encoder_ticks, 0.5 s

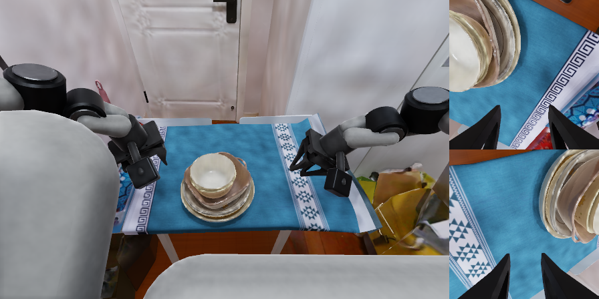R joints -34 76 -41 -127 -36 -44 -43, 395 -114 135, 7 49 -87, 12 86 50, 29. L joints -28 100 -29 -138 -21 -31 -53, 384 220 159, 11 -20 -97, -43 87 -23, 44. Torso joints 560. Base. Camera 63 60 547, 69 0 -72, 1 -100 0
1666,2908,1577,604,1636,1553,1563,29,1734,3180,1716,481,1813,1690,1442,44,560,0,0,2048

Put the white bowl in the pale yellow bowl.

done
